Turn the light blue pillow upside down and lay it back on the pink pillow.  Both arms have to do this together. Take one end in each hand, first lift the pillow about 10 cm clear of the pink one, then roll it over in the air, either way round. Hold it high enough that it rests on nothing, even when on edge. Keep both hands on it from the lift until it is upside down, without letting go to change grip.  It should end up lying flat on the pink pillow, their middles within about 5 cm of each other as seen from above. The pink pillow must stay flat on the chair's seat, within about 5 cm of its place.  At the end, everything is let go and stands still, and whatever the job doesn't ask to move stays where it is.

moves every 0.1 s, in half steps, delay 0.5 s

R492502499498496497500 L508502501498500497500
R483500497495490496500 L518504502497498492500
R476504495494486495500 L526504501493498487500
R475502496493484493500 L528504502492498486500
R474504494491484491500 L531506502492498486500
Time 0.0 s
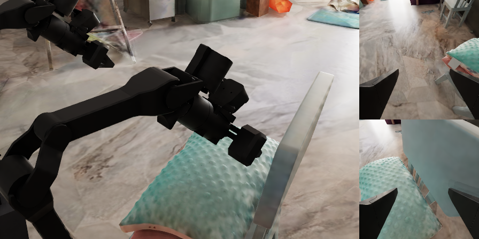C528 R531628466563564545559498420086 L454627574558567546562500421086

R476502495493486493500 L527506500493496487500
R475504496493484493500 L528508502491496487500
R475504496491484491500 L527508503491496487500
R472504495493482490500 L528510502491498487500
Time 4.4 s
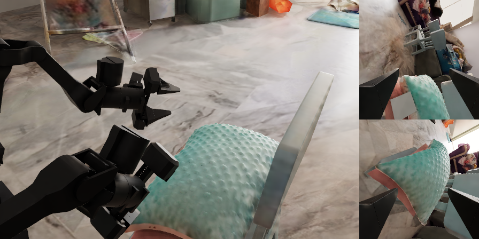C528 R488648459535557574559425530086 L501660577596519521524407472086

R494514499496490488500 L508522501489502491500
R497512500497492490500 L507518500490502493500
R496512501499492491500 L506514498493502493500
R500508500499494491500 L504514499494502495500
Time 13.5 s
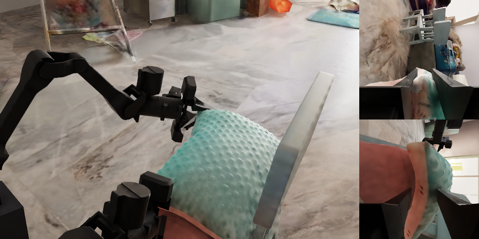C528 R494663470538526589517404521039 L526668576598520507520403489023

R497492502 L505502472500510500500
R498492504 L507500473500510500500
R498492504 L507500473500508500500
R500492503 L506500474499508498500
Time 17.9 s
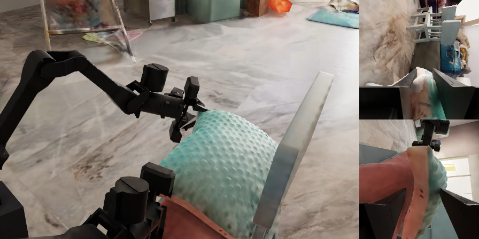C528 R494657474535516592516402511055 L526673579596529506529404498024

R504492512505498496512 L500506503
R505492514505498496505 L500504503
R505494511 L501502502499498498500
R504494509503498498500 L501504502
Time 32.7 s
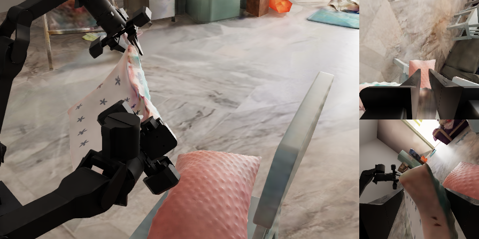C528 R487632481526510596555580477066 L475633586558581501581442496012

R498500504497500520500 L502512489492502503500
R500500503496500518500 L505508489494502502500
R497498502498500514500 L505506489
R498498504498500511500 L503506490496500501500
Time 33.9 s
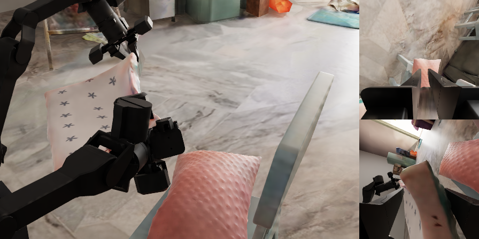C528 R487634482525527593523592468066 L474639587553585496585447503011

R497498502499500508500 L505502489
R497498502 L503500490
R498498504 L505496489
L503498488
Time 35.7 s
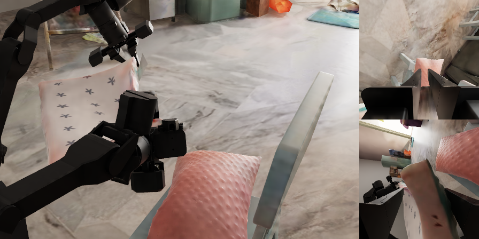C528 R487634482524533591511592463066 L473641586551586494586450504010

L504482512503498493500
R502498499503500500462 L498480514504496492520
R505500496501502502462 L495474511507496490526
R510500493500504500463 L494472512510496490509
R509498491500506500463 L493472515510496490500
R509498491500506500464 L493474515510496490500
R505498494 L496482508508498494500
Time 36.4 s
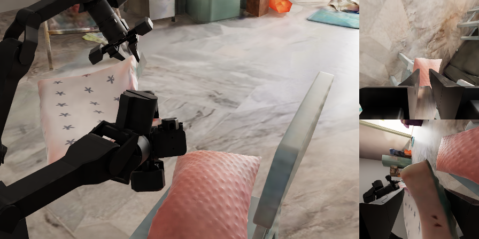C528 R487634482522533592511593464063 L474638587554584494584447504033

R511498492500506500490 L493482500508498494520
R515498487500508500490 L488478497509498491520
R518498484500510500490 L485474496510498490509
R520498483500512500490 L483474497510498490500
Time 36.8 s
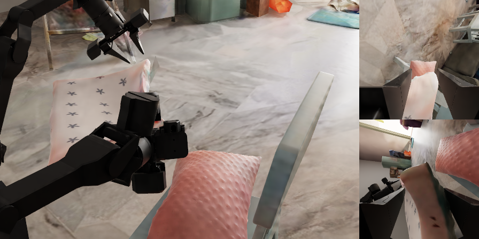C528 R488634481525533591509593464061 L473632590559580502580441502042

R518498484499510498490 L485474496510498490500
R513500488499508498490 L489482498509498491500
R515500487500510500490 L488488494504496495511
R521502485500512500490 L486492488500496497511
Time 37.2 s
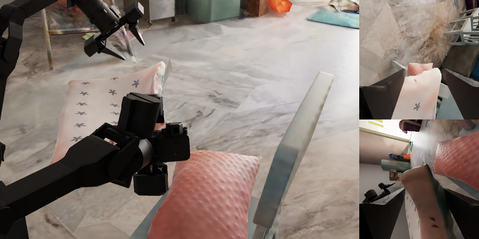C528 R491635478530534589507593463061 L471628590564577507577436500062

R526502481500514500490 L481492484500496497505
R525504480500514500490 L483494483
R526504481500514500490 L481494484499496498500
R526504481498514501490 L483492483
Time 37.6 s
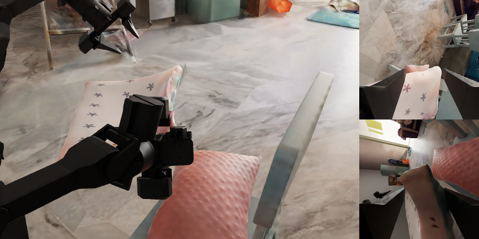C528 R494635476535534587505592462060 L469624589568573512574432497069

R524506482498512501490 L484496482494494499500
R522508486500510500490 L487500475488492501500
R521510488500510500490 L488502474484490502500
R521508488499510498490 L489502471481492501500
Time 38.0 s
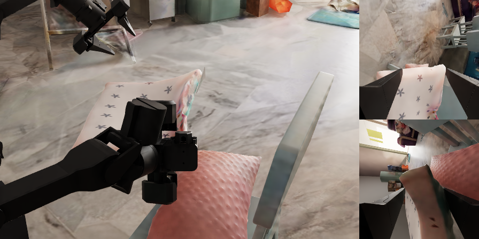C528 R499636472543535583501592461060 L465622585568572513573431498074

R517504490499510498490 L492502479486494501500
R517506490500508500490 L494500477487492502500
R519510489500508500490 L494500475485492503500
R519512489500510500490 L492502471482490503500
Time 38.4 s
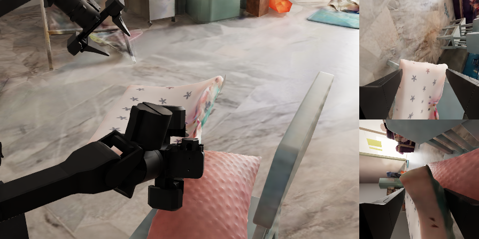C528 R503637469549535579498592460060 L462622580568573512573431506074

R517512490500508500490 L492502471482490503500
R517512490500508500490 L493502473482490503506
R520512490500510500490 L493502473482490503506
R520514490498510501490 L492502471482490503500
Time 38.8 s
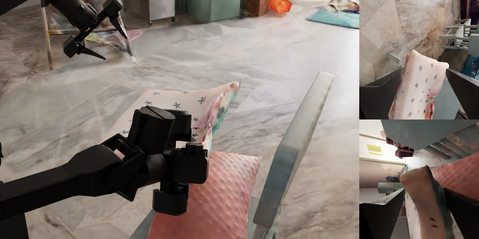C528 R506639467554536576495591460060 L461622575566575508573434517074

R522514489500510500490 L493500470484492504500
R520516490500508500490 L493502473484492504500
R520520490500508500490 L492500476485492503500
R520520490500508500490 L491502477488492504500
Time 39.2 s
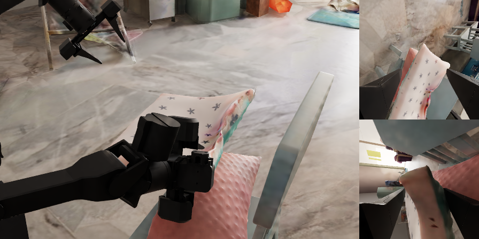C528 R510642465559537572493591459060 L459623569564577503573438530081

R520522490500508500490 L492500476488492504500
R520520490500508500490 L492500476488494504500
R514514492500506500490 L493500483491494504500
R514516495 L494500485492496503504
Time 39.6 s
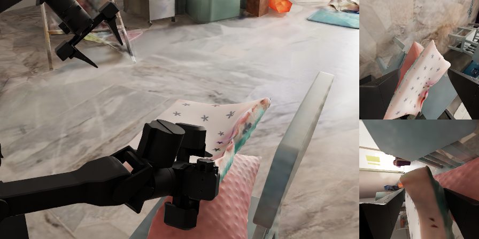C528 R513646464562537569490591459060 L458623563562578498572444540081

R512522496500504500490 L497500485492496503500
R514526495500506500490 L495502486492496503500
R512524496 L494500485492496503500
R514524495500506500490 L494500485492496503500
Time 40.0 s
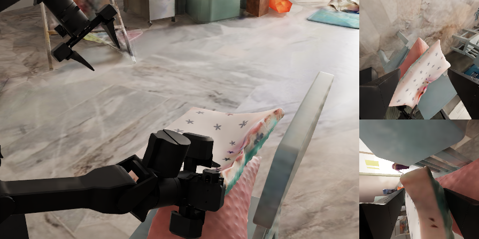C528 R517650462566538565488591460060 L456624559560580495572449548081

R511522495 L495500486494496502500
R509526496 L497500490494496502500
R509530496 L497500490494496502500
R508532497 L496500491496496501500
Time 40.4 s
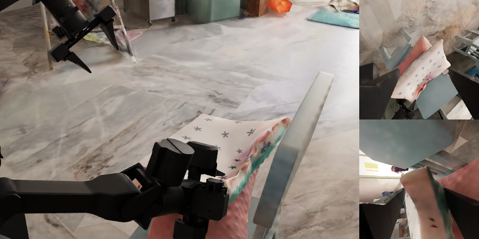C528 R519655461568537564487591460060 L455624556558581493572453552084

R508530497 L497500492496498501500
R505528496 L498500494
R502526499 L499498496498498501500
R500520500497502502530
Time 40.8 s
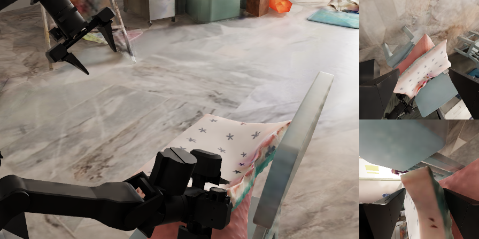C528 R521659461569537563487591461058 L454624553557581491571456555084

R499514498497500502530
R498510497497500502526
R500504497
hold
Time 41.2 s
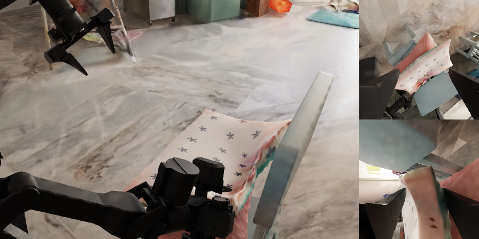C528 R522663461570535563487592463056 L453624552557581489571458557084

hold
hold
hold
R495500489503500500500
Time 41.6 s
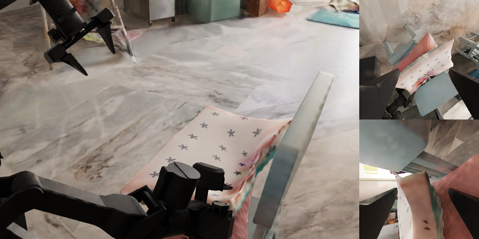C528 R521665461569538562486591461086 L453624551557582490570458557084

R488500479
R482502476503496500500
R484504477498498501500
R484502475
R482502476497504502500
R484498475496504501500
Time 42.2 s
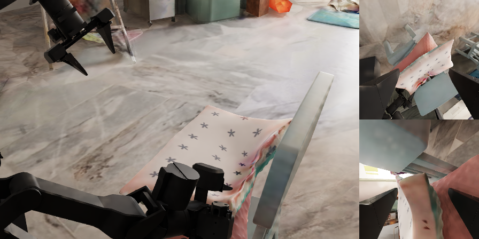C528 R521665458569537562486591462086 L453624551557582490570458557084

R484500477
R489500478497504500500
R488494484497504502500
R489492485495504504500
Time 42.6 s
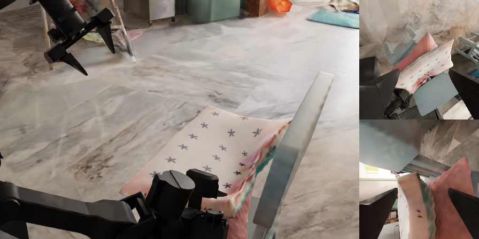C528 R518664453569537562485591461086 L453624551557582490570458557084

R491490484495504504500
R491490487495502504500
R492490489495502504500
R493492490
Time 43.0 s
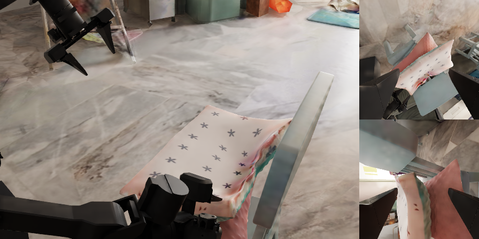C528 R515664449570539560484590459086 L453624551557582490570458557084

R493494490498502504500
R494492492
R494492492497502502500
R495494494
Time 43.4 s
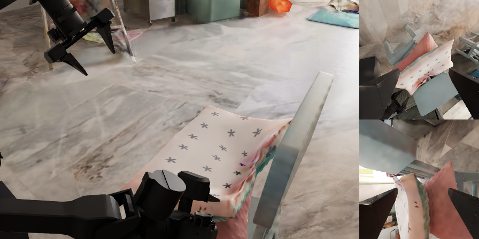C528 R513662447570543557481588457086 L453624551557582490570458557084

R496496495
R499496496
R499494498498502501500
R499492498
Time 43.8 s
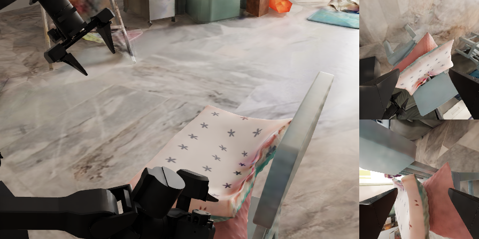C528 R512660445570545555479587456086 L453624551557582490570458557084

R497492500
R498490497
R497490500498500501500
R498492497
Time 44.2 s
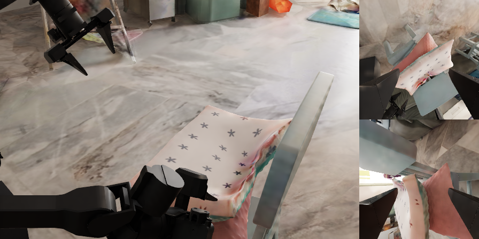C528 R512659444570546555479587455086 L453624551557582490570458557084

R499490498
R500494497
hold
hold
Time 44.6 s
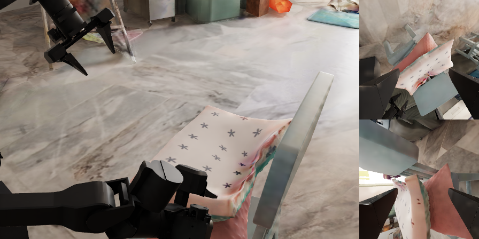C528 R511657444571547553478586454086 L453624551557582490570458557084

hold
hold
hold
hold
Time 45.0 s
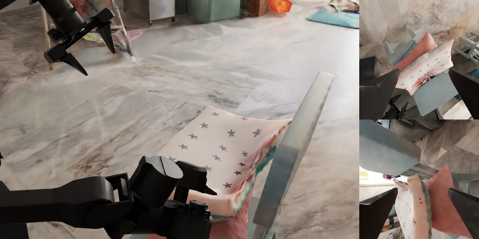C528 R511656443571547553477586454086 L453624551557582490570458557084

R495506506498500497500
R489512515497500492500
R491512514497500492500
R493512515499502491500
R491514519502502489500
R491518521502500489500
R492518520502502489500
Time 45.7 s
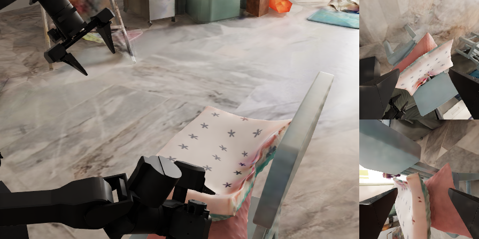C528 R510657445571546553480586452086 L453624551557582490570458557084

R493510515501500492500
R496510515504502492500
R497512520509502491500
R499516526509500491500
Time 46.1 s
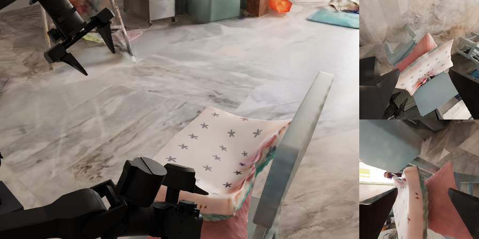C528 R509660448575541552485587452086 L453624551557582490570458557084

R499516523509502491500
R502510523505500494500
R506508523504500495500
R508508521
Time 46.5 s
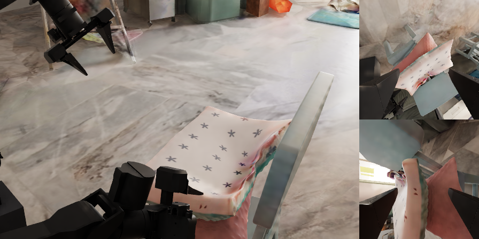C528 R507663453577535553492588454086 L453624551557582490570458557084

R505510521503498498500
R505508514
R508506511
R509502513
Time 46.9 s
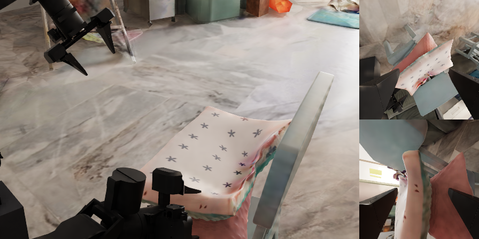C528 R508664457579528555497591458086 L453624551557582490570458557084

R511500512
R510504510
R509502509
R506502508
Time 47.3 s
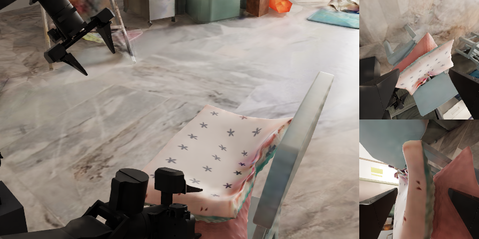C528 R509666461579527556498591458086 L453624551557582490570458557084

R505500506
R506502505
R506502505
R506502505
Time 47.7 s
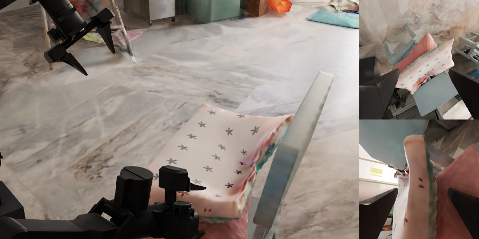C528 R511667463579527555498591458086 L453624551557582490570458557084

R506502505
R506500505
R506502505
R507502507
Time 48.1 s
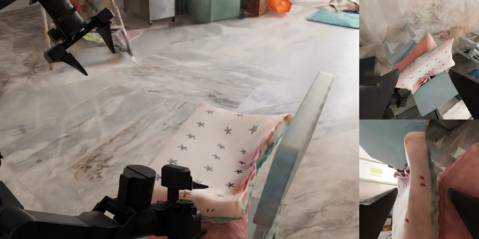C528 R512667464579527555498591458086 L453624551557582490570458557084

R506502505
R505500504
R506500505
R505502504
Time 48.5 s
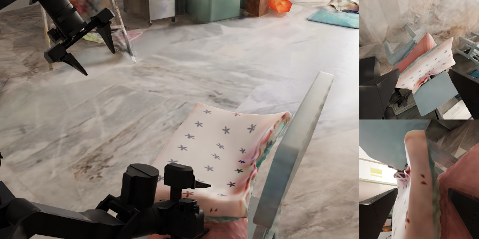C528 R514667465579527555498591458086 L453624551557582490570458557084

R503500500500502500495
R500500500501500502495
R500502500501500502490
R500502500500500500490
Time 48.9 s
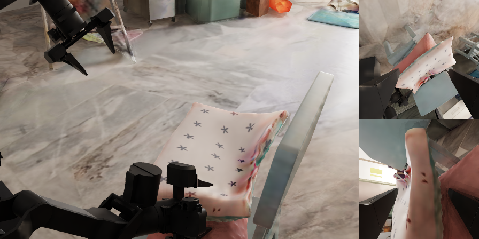C528 R515667466579527555498591458086 L453624551557582490570458557084

R500500500500500500490
R500502500498500501490
R500502500500500500490
R500500500500500500490
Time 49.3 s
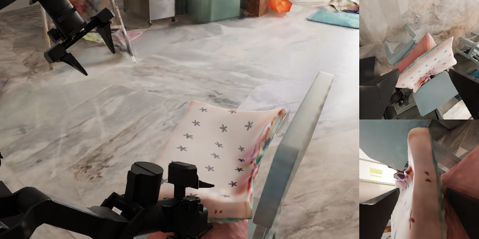C528 R515667466579527555497591459075 L453624551557582490570458557084

R500500500500500500490
R500498500500500500490
R500502500500500500490
R500500500500500500495
